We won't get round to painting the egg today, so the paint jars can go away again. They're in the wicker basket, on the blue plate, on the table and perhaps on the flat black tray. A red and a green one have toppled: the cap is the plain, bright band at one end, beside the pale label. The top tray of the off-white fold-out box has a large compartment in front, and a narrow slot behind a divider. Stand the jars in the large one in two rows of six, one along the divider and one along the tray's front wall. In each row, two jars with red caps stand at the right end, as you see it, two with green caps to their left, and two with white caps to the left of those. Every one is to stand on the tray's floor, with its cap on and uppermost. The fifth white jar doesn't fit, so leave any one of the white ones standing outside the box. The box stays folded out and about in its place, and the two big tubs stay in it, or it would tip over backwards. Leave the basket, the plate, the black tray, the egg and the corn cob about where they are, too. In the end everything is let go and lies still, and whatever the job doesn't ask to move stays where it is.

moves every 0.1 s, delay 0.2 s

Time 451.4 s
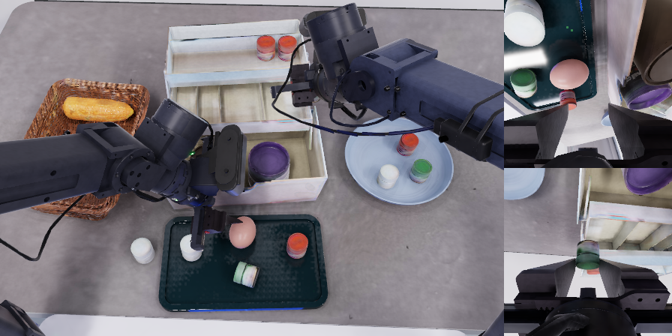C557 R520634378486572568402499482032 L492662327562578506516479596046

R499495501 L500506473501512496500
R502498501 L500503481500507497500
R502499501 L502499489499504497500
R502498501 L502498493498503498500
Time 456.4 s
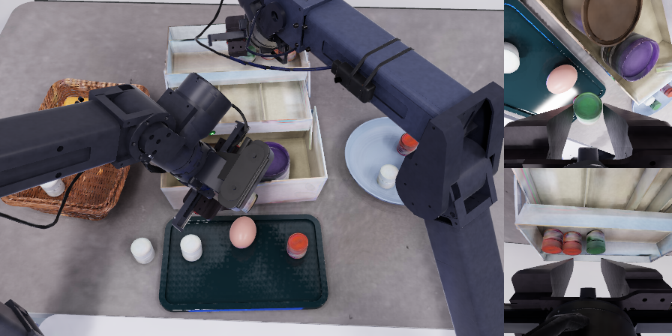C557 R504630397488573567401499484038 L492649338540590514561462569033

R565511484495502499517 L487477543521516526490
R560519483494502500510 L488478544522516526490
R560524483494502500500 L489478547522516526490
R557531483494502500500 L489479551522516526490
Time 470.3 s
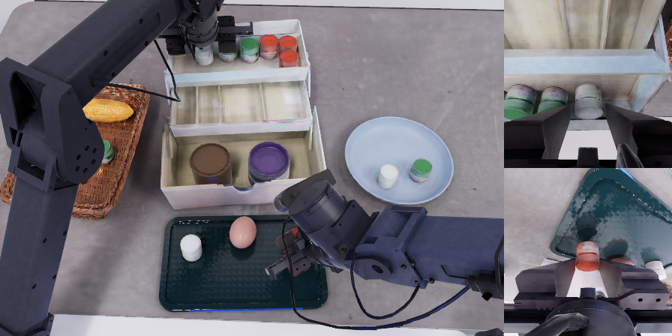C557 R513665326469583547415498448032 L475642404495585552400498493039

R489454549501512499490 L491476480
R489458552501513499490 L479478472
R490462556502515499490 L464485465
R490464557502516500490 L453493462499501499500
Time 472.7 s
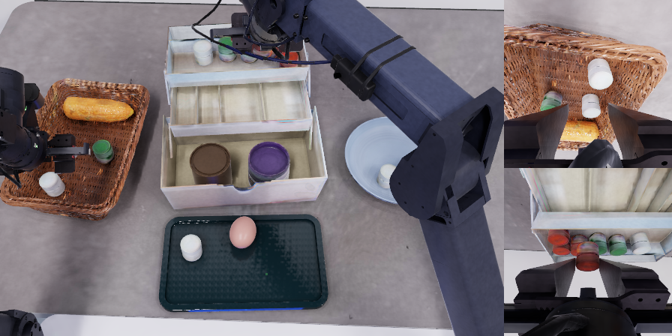C557 R502629395494577564400499492032 L413660354496590542400498496046

hold
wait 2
R500505502499501500490 L495505497
R501510503497501500490 L489509494
R501517502495500500490 L487520493
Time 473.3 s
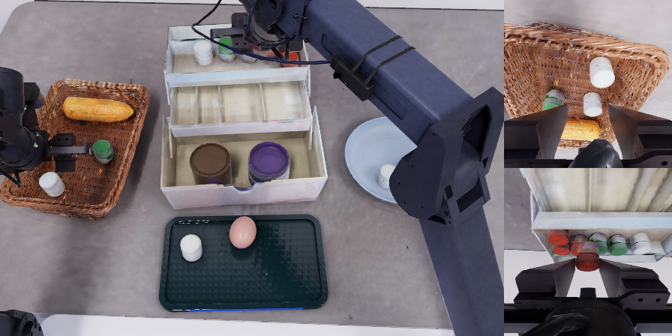C557 R501630396494577564400499492032 L413660354497590543400499497046

R500520501493500500490 L488528495
R499519500493499501490 L493524498
R500517498494500500490 L496515501
R503512498496500501490 L499506503501501500494
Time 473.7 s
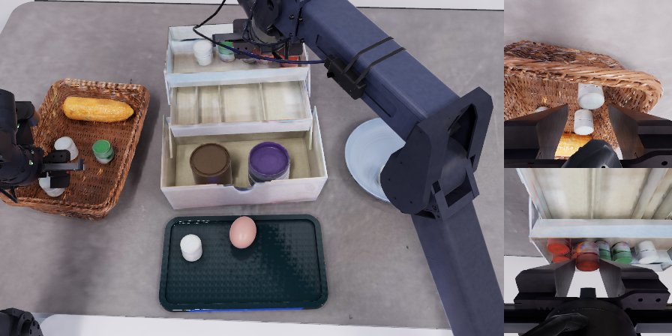C557 R502637397495581558400500492032 L408669351497591542400499496046

R505509498 L499503501500500500494
R505505499 L500502500500500499476
R502500500 L500501500500500499479
R500500500500499501514 L500502499499500500487
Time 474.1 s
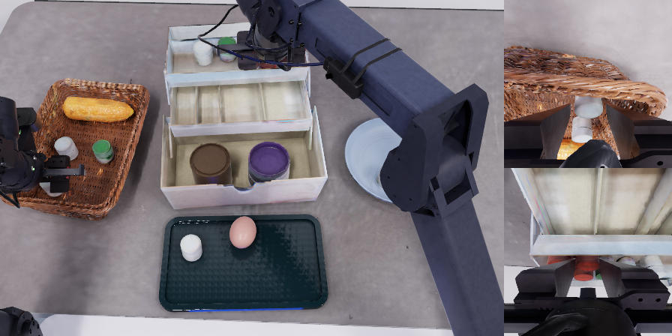C557 R504641396496583555400500493032 L408671352497590543400499497034

R499500499500499501506 L500502499499500500487
R498500499 L500496499499500500487
R497499499 L500490499
R498494497 L507478507
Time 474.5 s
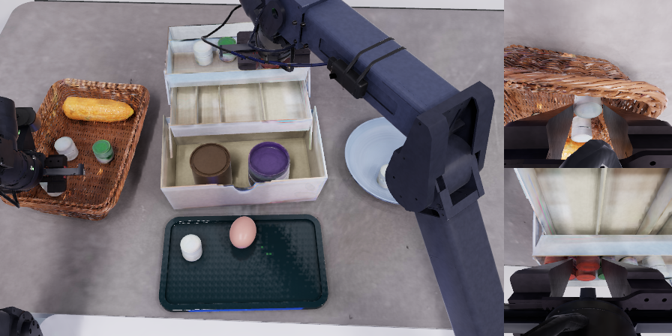C557 R505641396496583555400500492039 L408671352498590543400499497033

R498491495 L515469515
R499487491 L526460523501499500490
R499481490 L532456527
R500477489 L536456530500496500490
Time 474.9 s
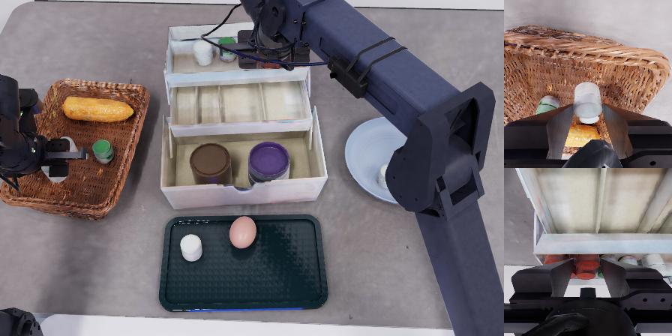C557 R504639395495583555400500492039 L414660358499590544400499499033

R501477488 L537459531500496500490
R514487482 L540463531500496500490
R528496477 L541464532500496500490
R542507478499501501500 L544469533500496501490
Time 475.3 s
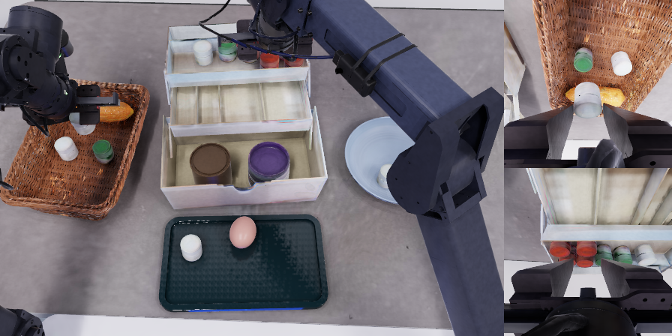C557 R506632391495583555400500491039 L430642371499589545400500498033

R548515480499501502500 L546473533500495501490
R551523480498500502517 L547482531499496501490
R551525481499500502517 L546487529499496501490
R549525482501499502509 L538496522499496501490
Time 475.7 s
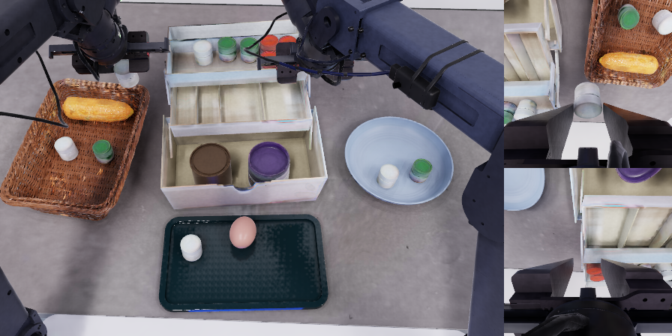C557 R526638381498585552400501495045 L451631385499588547400501497033

R550525483502500502500 L531502516499497502490
R550525485504500502500 L519504510499497502490
R550526486506499502500 L510504507500497502490
R547525488507498502500 L502502503
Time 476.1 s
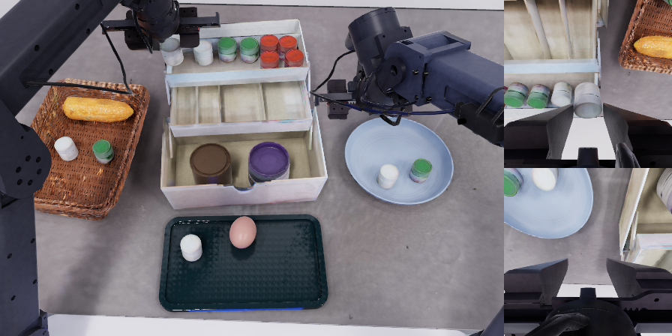C557 R547650372499586552400500497054 L466630392499589546400501496033

R543522489507498502500 L498501502
R534516493506498502500 L497500501
R527511495505498502500 L497500501
R517506498503497502500 L496501501
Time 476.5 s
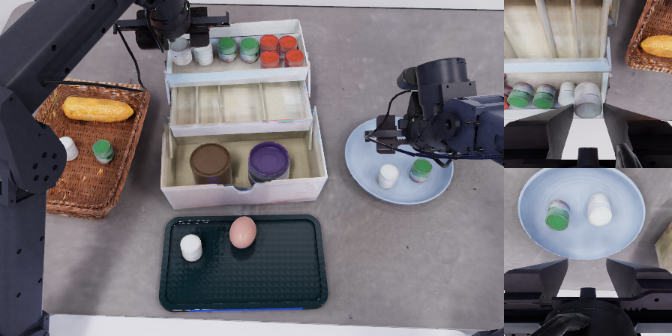C557 R566660366500583556400501499054 L467631392498589546400501495033

R510502499502497502500 L497501501
R502500500502498502500
R498499499
R496498500
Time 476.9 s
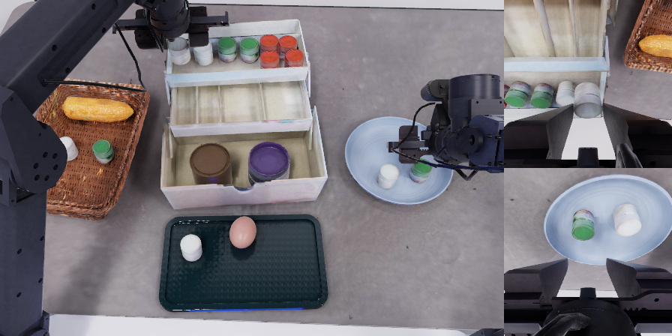C557 R572663365499582558400500498054 L466631392496589546400499494033

R496498500
R496498500
R496498500
R497499499
R498500499
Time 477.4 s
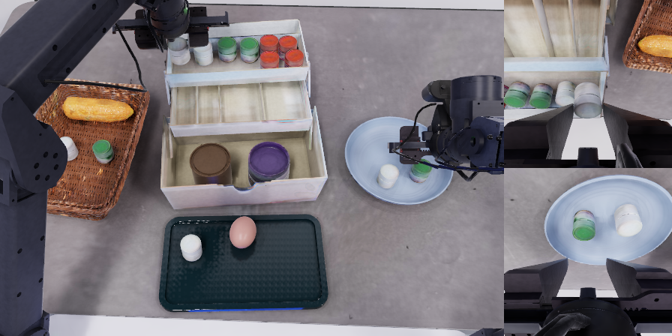C557 R572662365498581558400500497054 L466631393496589546400499493033

hold
hold
hold
R502505496 L500504503
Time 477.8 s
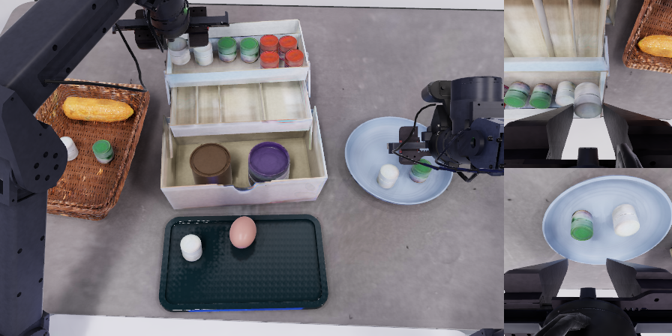C557 R571662365497581559400499497054 L466631393496589546400499493033

R505510492 L500508507
R507521490 L500515510
R506528492 L499518511
R504523496 L500517509
R502514500 L502515508
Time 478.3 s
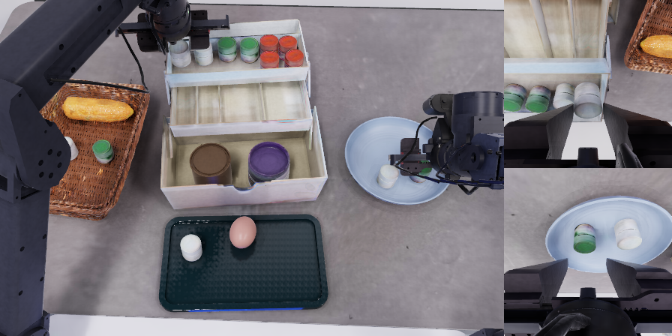C557 R573670361497581558400499497054 L466636395496589546400499493033

R501505503501499500465 L503511509
R501503501500499500465 L502509510
R501502500500500499478 L502506512
R501501500500500500488 L502503513
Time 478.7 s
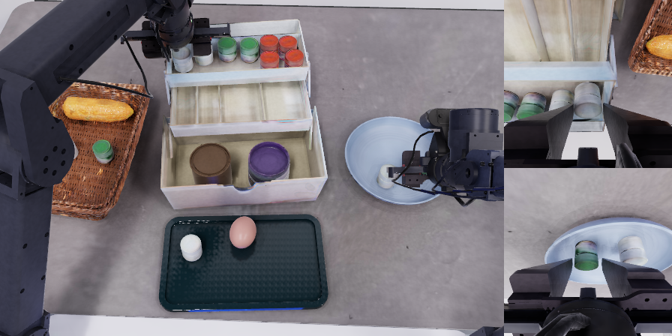C557 R573673361497581559400499496032 L466641398495589546400498493033

R501501500500500500488 L502502509
R501501500500500499488 L502502506
R501495500 L502502503499501499514
R501489500 L502502500499501499505
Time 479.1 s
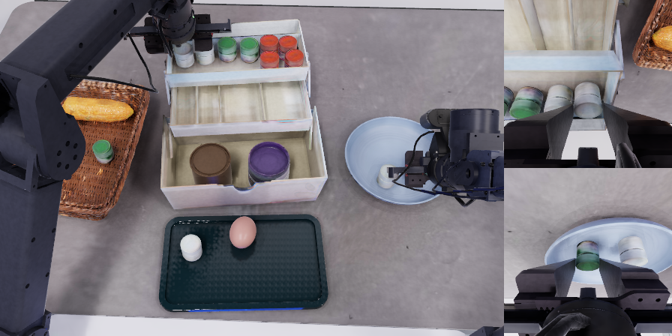C557 R573673361496581559400499496032 L466641402495588547400499492033

R492475502 L502502499
R484463504 L502501499
R472451507 L502497497
R466445508 L503494495
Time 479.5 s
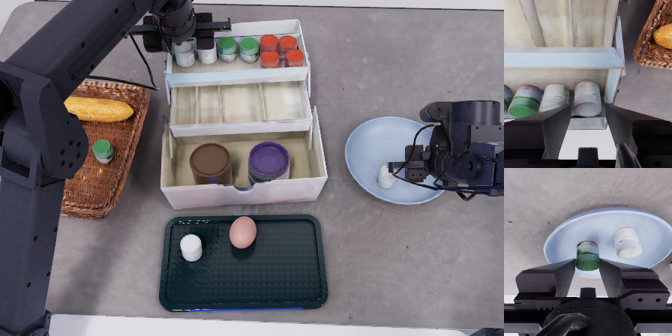C557 R570665362496580559400499494032 L466641403495588547400499492038

R458446510500501501490 L502488493
R455451511501501501490 L502483492
R449459515503499501490 L502478490
R446463518505498501490 L502477489
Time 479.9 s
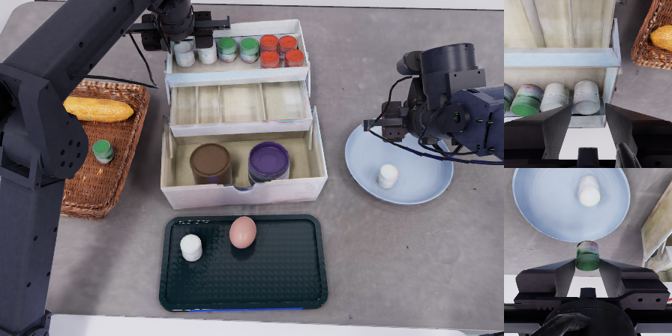C557 R553644368494579561400499492032 L466638401495589546400499492038

R443469522506497500490 L489482480
R441472524506498500490 L475486472
R439480525 L462498467498503500500
R439484526 L453509466497506499500
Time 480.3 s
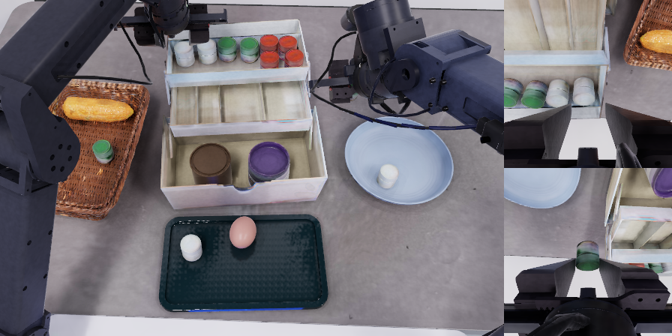C557 R530631378489574567401499485032 L462632393495589544400498493038

R440492526 L453525465498510499511
R443497524 L458531468500512499511
R454503520 L467536475505513499507
R463507515 L474539480509512499500
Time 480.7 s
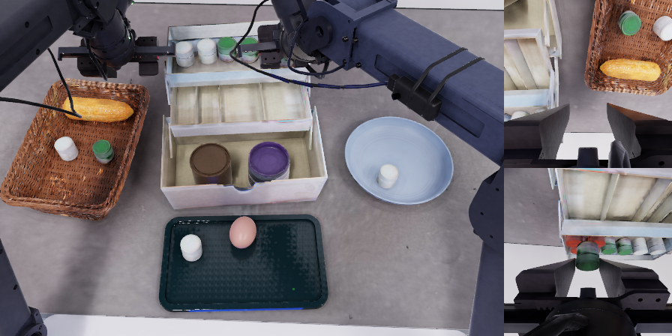C557 R504626390488572568401498485032 L442641379498592540400498500048

R479508509 L484535488510509498500
R488508504 L491529495509507498500
R497504502 L497517500506504499500
R501501502 L499510501504503499500
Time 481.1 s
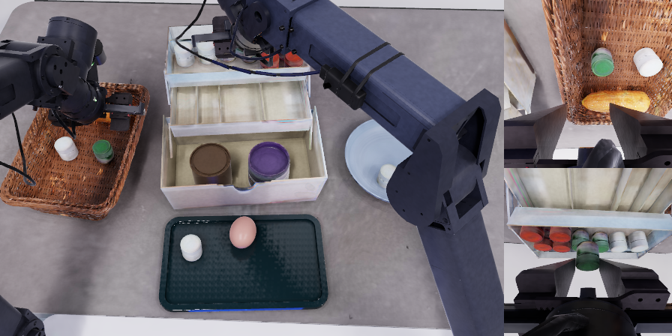C557 R493629394489573567401499485032 L433657371503589545400499510049

R502501501 L501502503503502499500
R502501501 L502499502
R502501501 L502497502
R502501501 L502498501
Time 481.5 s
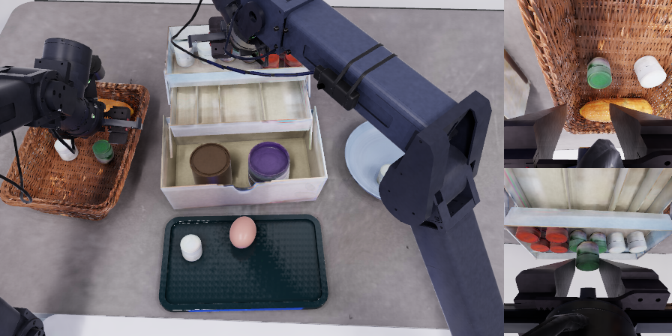C557 R493629394489573567401499486032 L432660371504588547401498511049

L503498501
L502498501
hold
hold
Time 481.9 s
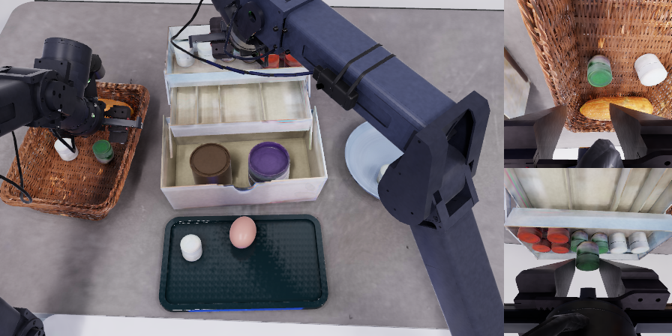C557 R493629394491573567401500487032 L432660372504588548401499512049

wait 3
R499505500498499501490
R498511501497499500490
R498518501494499500490 L495505497
R499522501493500500490 L490510494
R501520501493500500490 L487520494
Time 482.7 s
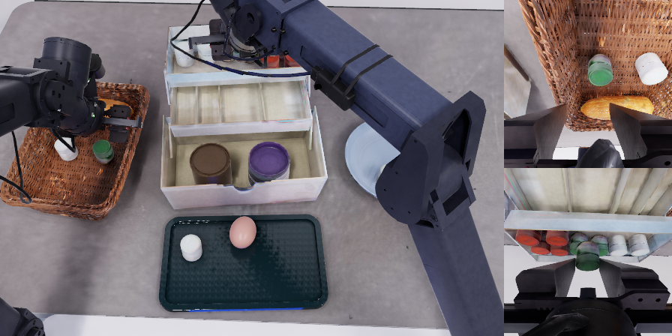C557 R492632395491575565401500486032 L432660371505587548401499512049

R502516501494500500490 L488528495
R504512501496499500490 L493524498
R507509501 L497517501
R505506501 L500507503501500500491
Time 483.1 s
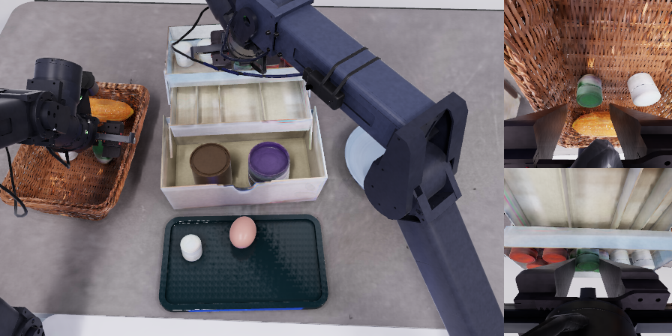C557 R493639395492580560401499487032 L428669369505588547401499512049

R502500502 L500504501500500500491
R501500501500499501514 L499502500500500500474
R500500500500499501506 L499502500500500500478
R500499500 L500502500500500500488
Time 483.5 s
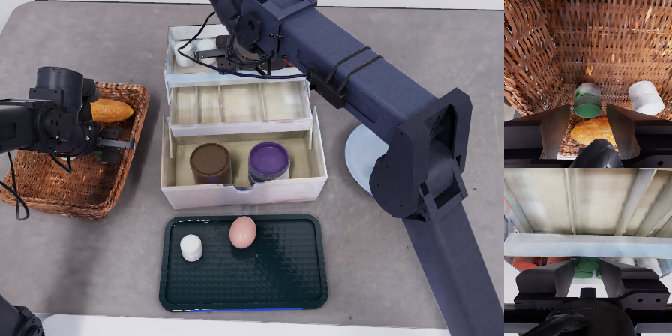C557 R495641396492580559401499487035 L428671370505587549401499512033

R499498500 L500502499499500500488
R499494498 L500496499499500500488
R500491496 L500490499
R501486492 L502475503
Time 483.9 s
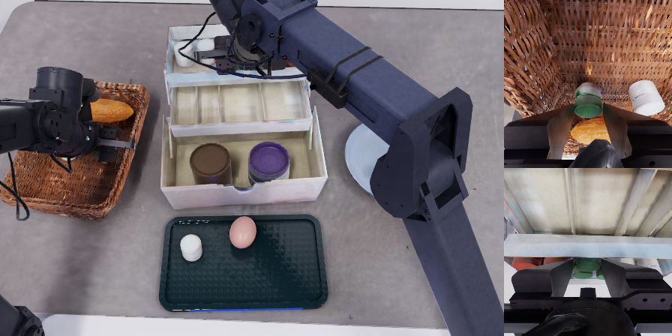C557 R495641396492580560401499487039 L428671369505587548401499512033

R501481491 L505462507
R501476490 L511448511502498500490
R503477489 L517441511501496500490
R520481485 L525440514501494500490
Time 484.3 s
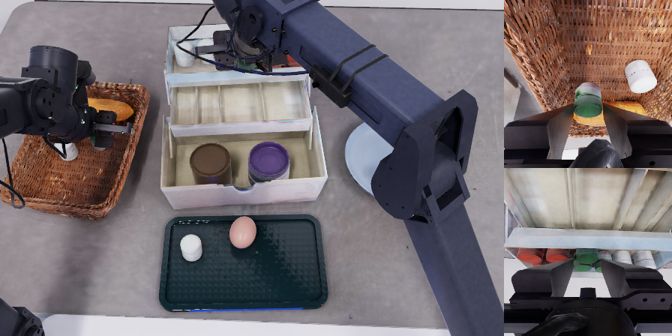C557 R494635393491580560401499486039 L430658372505587549401499512032

R536484482 L531444516501493500490
R553484482502498501500 L540456517501492500490
R562485482504496502500 L546462519502490500490
R565487482506495502540 L553474520502490500490
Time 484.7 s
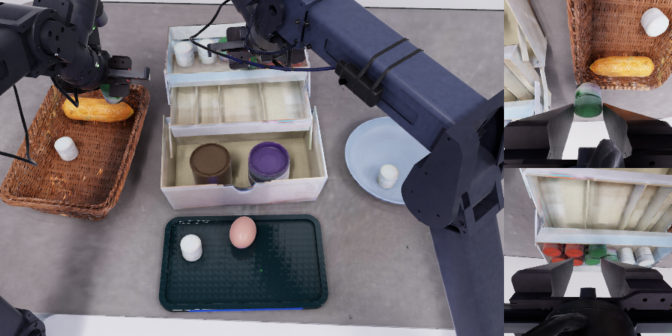C557 R506629385492581559401500486039 L443635380503585553400499507032

R563488483507494503540 L555482522502490500490
R559492482508494503536 L555495521501491501490
R558493482509494502517 L553502519501491501490
R548494485508494502506 L543508515501493501490
